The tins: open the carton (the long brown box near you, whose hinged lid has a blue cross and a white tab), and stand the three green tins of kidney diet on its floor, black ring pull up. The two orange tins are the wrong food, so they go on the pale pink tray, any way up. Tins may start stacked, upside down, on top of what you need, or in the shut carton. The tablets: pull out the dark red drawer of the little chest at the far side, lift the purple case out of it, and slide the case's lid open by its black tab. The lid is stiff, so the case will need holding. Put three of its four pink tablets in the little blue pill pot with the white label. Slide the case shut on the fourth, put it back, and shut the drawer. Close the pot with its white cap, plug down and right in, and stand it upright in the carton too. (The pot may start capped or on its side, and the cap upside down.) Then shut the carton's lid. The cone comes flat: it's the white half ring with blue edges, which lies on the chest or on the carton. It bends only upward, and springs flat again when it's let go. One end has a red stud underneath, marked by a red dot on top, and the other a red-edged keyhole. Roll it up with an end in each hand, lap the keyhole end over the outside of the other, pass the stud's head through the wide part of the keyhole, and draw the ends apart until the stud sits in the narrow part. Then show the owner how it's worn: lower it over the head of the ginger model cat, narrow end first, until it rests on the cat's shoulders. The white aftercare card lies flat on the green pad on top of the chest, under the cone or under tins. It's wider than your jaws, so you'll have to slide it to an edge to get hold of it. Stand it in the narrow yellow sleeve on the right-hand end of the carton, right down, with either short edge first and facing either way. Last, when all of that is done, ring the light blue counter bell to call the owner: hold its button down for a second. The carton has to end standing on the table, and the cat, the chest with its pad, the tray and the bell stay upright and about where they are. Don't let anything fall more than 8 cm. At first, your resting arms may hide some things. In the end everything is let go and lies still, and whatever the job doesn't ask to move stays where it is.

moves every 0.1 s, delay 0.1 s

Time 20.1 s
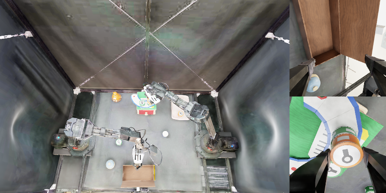C564 R514776376501600501553500415043 L493771267501583444501444417072

R499500499500500500491
R499500500500500500490
R498491501 L490507511505500500500
R497482501 L481515521509500500500
R515480504 L468521534515500500500
R533486504500501500490 L461525543518499500500
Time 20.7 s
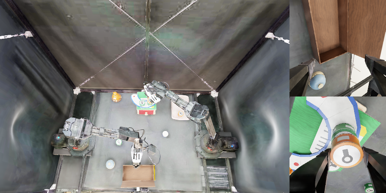C564 R515772376501600501553500415043 L489774271500586450502450414072

R557494508 L457529548520499500500
R572502511500503500490 L454531549520499500500
R578509510 L454532550520500501500
R578513508 L454531550521500500500
